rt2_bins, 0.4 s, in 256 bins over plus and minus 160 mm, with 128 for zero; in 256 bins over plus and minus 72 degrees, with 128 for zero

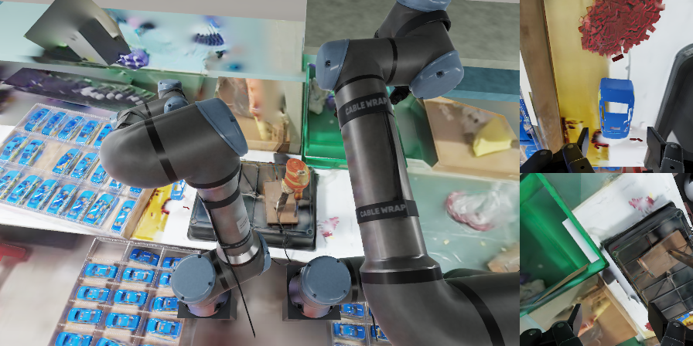R 395 -224 414, 13 16 -98, -79 62 0, 76. L 407 306 67, -50 5 -87, -12 -99 0, 68. Camera -136 -4 966, 51 0 -86, 1 -100 0

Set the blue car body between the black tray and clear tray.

0 128 128 128 128 128 128 34 128 128 130 128 128 128 56
